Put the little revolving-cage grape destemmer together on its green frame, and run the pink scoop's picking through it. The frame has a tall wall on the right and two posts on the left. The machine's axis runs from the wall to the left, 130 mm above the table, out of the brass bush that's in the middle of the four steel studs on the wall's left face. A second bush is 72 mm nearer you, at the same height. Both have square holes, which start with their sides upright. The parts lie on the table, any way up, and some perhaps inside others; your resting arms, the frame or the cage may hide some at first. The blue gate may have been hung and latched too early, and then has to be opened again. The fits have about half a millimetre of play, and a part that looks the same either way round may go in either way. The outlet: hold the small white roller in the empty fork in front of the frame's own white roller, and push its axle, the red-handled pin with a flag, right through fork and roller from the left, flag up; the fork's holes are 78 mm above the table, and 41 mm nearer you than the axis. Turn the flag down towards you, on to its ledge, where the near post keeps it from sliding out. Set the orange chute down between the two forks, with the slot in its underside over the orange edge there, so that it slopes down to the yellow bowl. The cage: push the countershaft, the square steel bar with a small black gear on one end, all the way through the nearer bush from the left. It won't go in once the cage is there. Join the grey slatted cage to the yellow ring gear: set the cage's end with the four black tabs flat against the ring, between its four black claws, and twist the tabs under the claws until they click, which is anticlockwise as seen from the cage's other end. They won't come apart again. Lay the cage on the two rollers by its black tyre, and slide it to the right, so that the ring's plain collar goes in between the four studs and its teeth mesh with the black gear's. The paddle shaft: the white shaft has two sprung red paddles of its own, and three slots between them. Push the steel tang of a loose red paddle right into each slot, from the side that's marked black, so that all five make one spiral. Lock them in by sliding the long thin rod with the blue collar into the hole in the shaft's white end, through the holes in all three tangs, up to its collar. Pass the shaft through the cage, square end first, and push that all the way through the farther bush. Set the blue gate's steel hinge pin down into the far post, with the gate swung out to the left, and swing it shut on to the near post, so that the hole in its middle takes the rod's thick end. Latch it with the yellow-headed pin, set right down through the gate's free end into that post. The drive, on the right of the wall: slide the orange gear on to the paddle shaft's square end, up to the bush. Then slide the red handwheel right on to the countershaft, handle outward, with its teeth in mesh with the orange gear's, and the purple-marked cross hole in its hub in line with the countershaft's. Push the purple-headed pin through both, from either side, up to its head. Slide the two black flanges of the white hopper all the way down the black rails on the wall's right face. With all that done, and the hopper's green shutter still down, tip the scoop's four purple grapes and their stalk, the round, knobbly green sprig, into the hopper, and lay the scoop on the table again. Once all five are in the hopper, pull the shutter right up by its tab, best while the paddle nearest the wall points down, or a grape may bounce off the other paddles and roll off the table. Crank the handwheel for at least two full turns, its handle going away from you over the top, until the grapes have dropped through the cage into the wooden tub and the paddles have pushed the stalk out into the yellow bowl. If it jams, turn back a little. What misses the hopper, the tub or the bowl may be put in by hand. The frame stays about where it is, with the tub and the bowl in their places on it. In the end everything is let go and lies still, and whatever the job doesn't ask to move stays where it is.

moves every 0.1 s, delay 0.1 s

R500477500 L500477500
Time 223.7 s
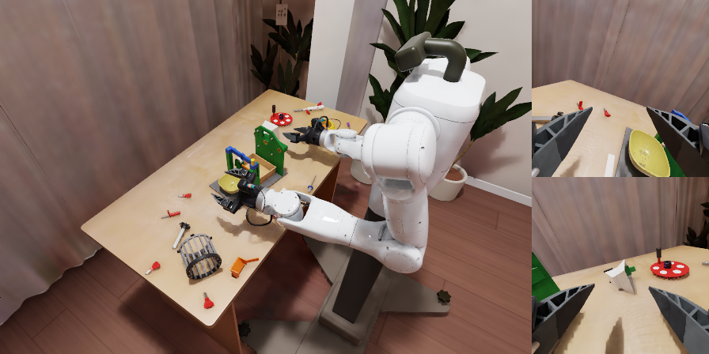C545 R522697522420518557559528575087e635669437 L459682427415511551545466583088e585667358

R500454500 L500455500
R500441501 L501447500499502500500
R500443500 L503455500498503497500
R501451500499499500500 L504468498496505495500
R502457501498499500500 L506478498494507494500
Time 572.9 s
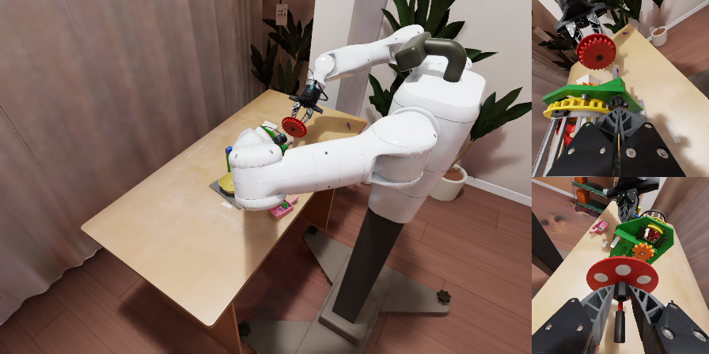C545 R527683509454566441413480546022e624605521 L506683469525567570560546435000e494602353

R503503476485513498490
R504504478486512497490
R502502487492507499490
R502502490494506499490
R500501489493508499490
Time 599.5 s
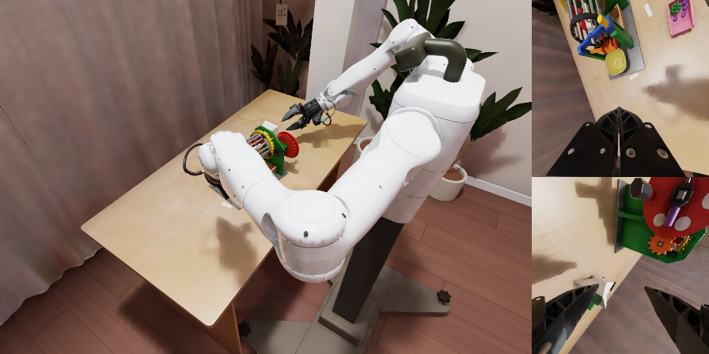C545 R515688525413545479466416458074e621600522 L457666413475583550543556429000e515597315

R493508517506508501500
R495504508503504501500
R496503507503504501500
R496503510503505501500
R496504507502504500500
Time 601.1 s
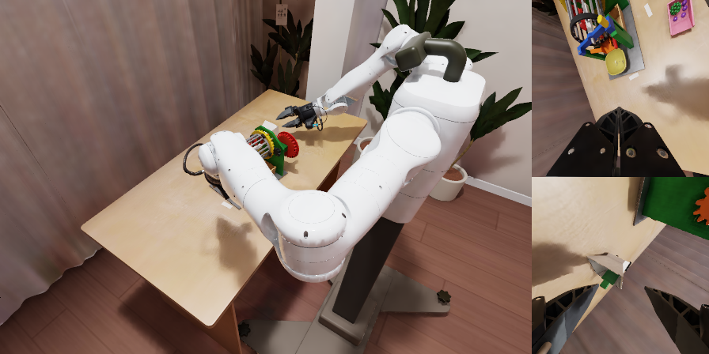C545 R511693537410544503460421453074e617604522 L457666413475583550543556429000e515597315

hold
hold
R497501501500500500460
R494503501500500500460
R492504499500500500460
R492504498500500500472
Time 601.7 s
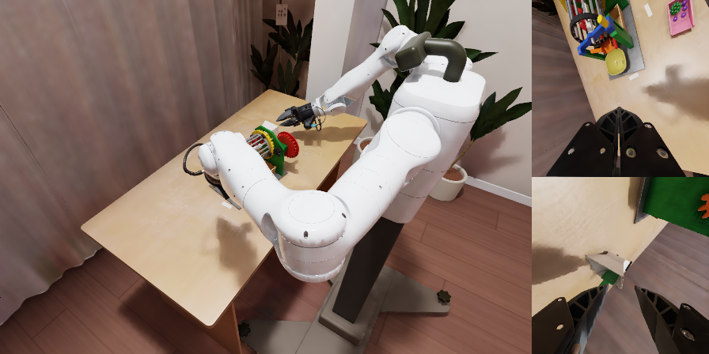C545 R509694537410544503460421453030e615605521 L457666413475583550543556429000e515597315

R492503499500500500485
R492503500500500500495
R490505500
R490506500
R493504499
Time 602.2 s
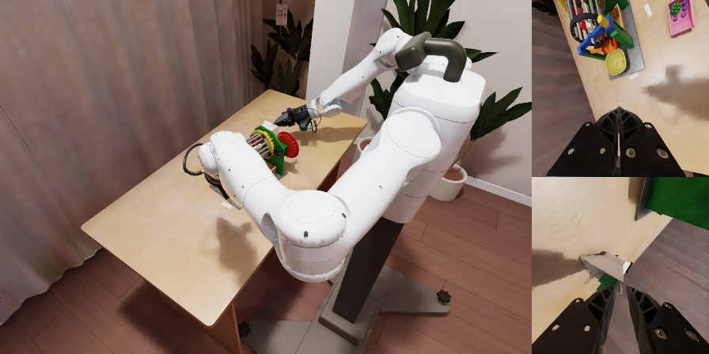C545 R505696538410544504459421453015e611607521 L457666413475583550543556429000e515597315

R494503499
R493503499
R493503498
R494504499
R493504499
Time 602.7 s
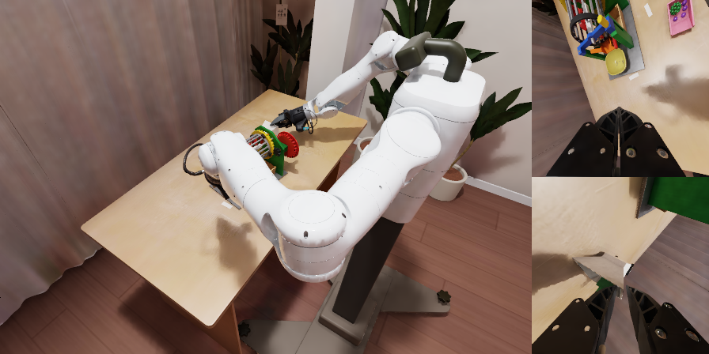C545 R502698538410544504459421453015e608608520 L457666413475583550543556429000e515597315

R494503499
R497501498
hold
hold
hold
R500500499499500500485
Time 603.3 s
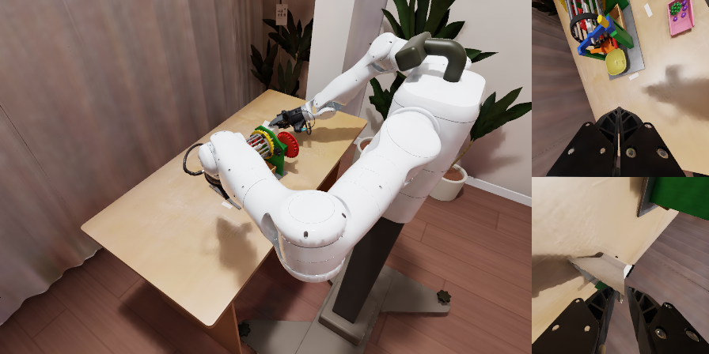C545 R500699538410544504459421453015e606610520 L457666413475583550543556429000e515597315

R500500499499500500485
hold
hold
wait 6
R500484499502499500498
R501467498503497500498
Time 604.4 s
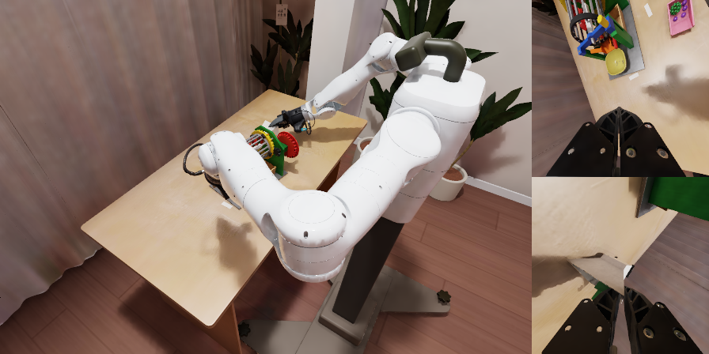C545 R500697536411545503459421453003e608607520 L457666413475583550543556429000e515597315

R500451496509493501498
R502447493514490501498
R502444491515489502498
R502443491515488502498
R503444490515488502498
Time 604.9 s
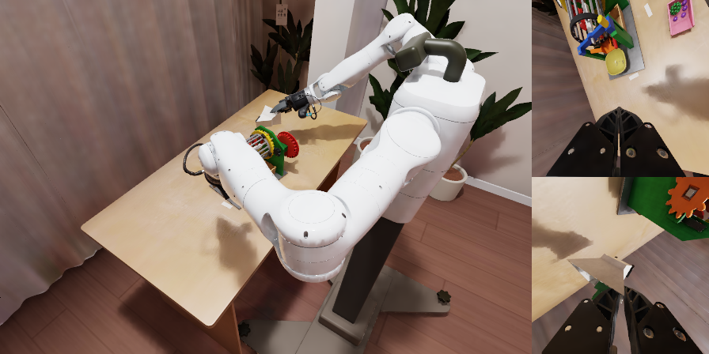C545 R501675532410544497469432433002e617594521 L457666413475583550543556429000e515597315

R503443490516489502498
R503443490516488502498
R502442490516488502498
R502443491516489502498
R502443490516488502498
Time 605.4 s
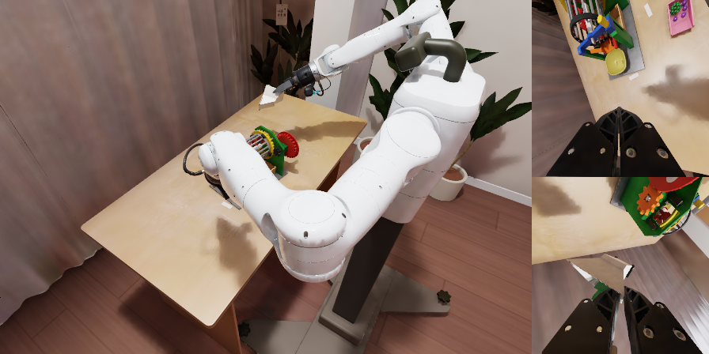C545 R503645525411545487491456411002e630581518 L457666413475583550543556429000e515597315

R502443491516488502498
R502443490515488503498
R502443489515488503498
R503443490516489502498e508477489
R502447489517488502498e504476489
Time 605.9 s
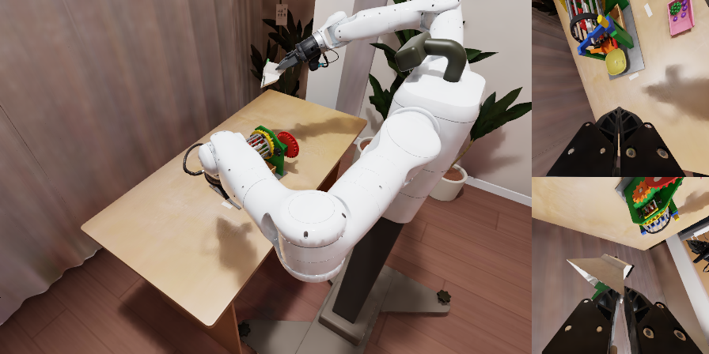C545 R505620519414547480511479403002e637574515 L457666413475583550543556429000e515597315

R503453490517488502498
R503471488516489502498
R503485485516488502498
R505508482515488501498
R505523482514489501498
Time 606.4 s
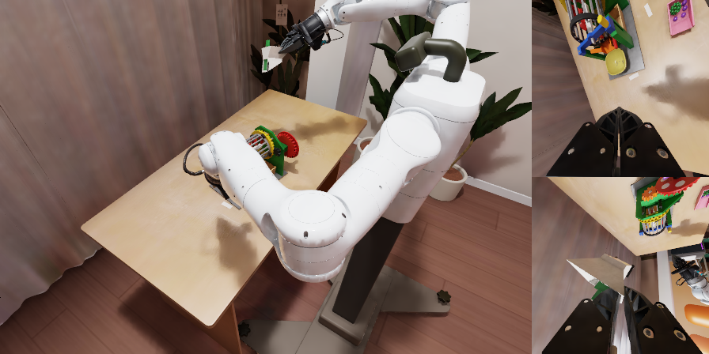C545 R507606512418551476533508406002e638567511 L457666413475583550543556429000e515597315

R504521487509493500498
R503522489507494500498
R504528488509493501498
R505535485510492501498
R503520491506495501498
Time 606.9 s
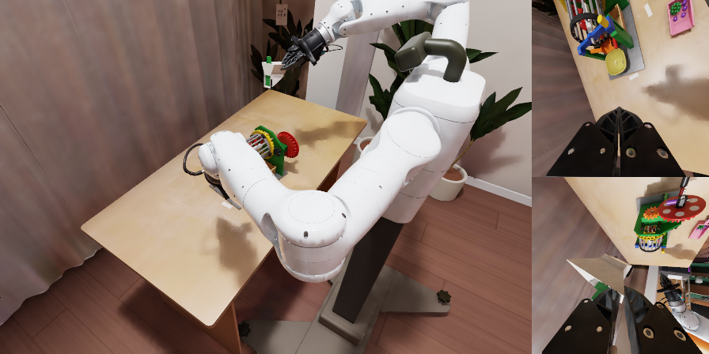C545 R509620503421555473547528417002e637567512 L457666413475583550543556429000e515597315

R503520491505495500498
R503526489509493501498
R505535485510492500498
R503520490506496500498
R503520490506496500498
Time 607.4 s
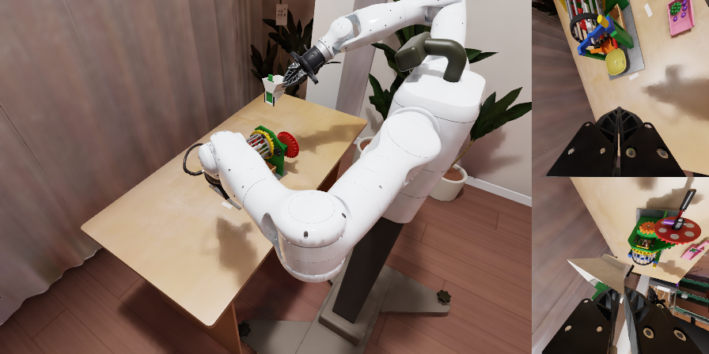C545 R511631498423558472555537425002e635568513 L457666413475583550543556429000e515597315

R503527488509493500498
R505533485509492499498
R503521491506495500498
R499516491503497500498
R495515491
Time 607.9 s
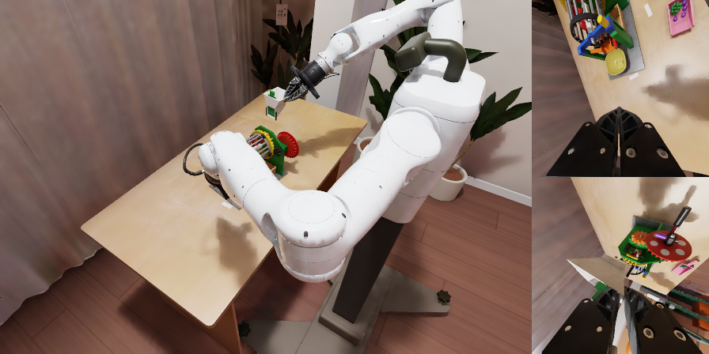C545 R512643493426561473561547436002e631568514 L457666413475583550543556429000e515597315

R495515489502498500498
R495512491
R496508493
R498507496
R498507498
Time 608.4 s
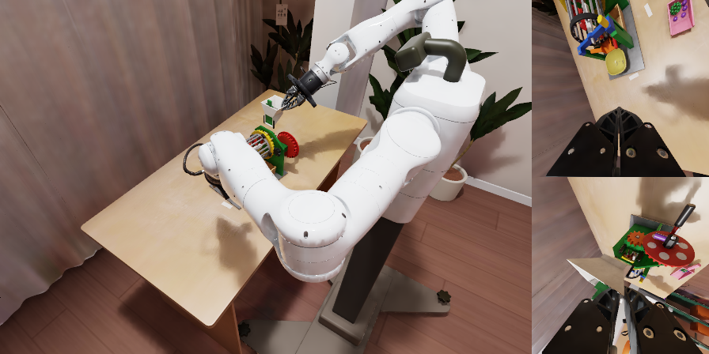C545 R510649489426562473562547438002e625568514 L457666413475583550543556429000e515597315

R498507498e492498499
R498506499e492498499
R498507500
R498506500
R499503500
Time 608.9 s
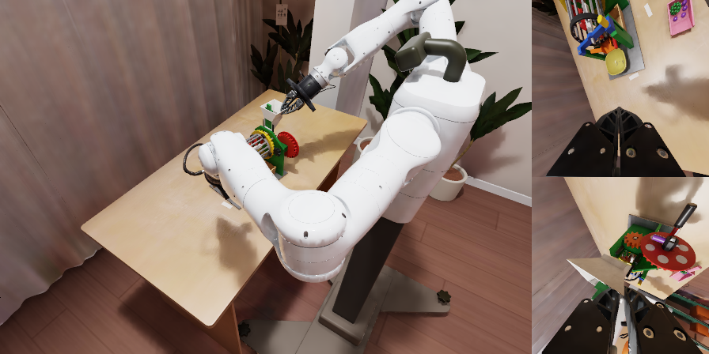C545 R510653488426562473563547438002e622568514 L457666413475583550543556429000e515597315

hold
R499499501
R499499501
R499499501
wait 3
R498501499
R497503498501499500498
R498503498
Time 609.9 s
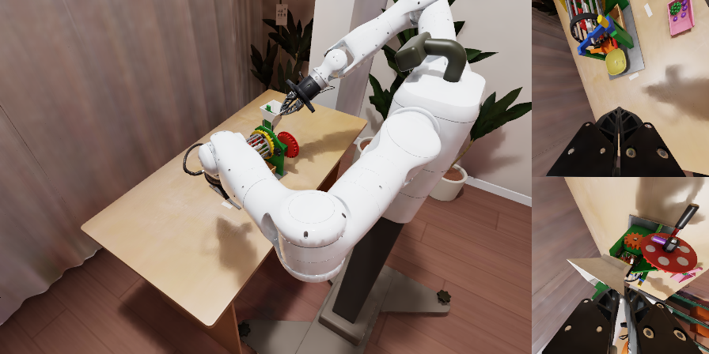C545 R509654488426562473563548438002e621568514 L457666413475583550543556429000e515597315

R499502499
R499503500
R499505500
R500507499
R500507500
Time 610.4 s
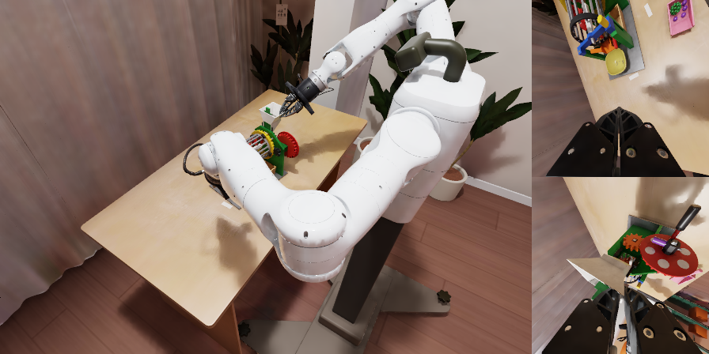C545 R509656488426562473563548439002e620569515 L457666413475583550543556429000e515597315

R500505500
R500505500
R500506500
R500505500
R500506500
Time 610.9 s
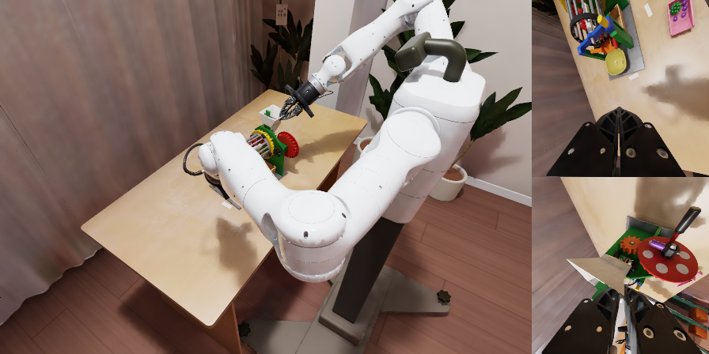C545 R509659488426562473563548439003e618570515 L457666413475583550543556429000e515597315

R500507500
R500505500
R500505500
R500506500
R500505500
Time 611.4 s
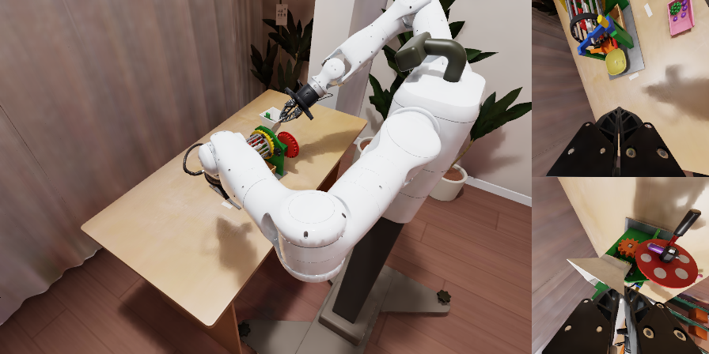C545 R509662488426562473563548439003e617571516 L457666413475583550543556429000e515597315

R500506500
R500507500
R500505500
R500500500
hold
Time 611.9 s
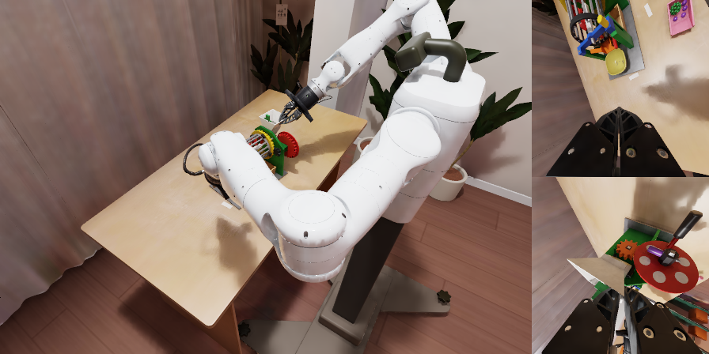C545 R509663488426561472563548439003e616572516 L457666413475583550543556429000e515597315

hold
hold
R500502500
R500504500
R500504500
R500500500
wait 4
R500501500500500500514 L500500500500500500540
R500501500500500500508 L500500500500500500540
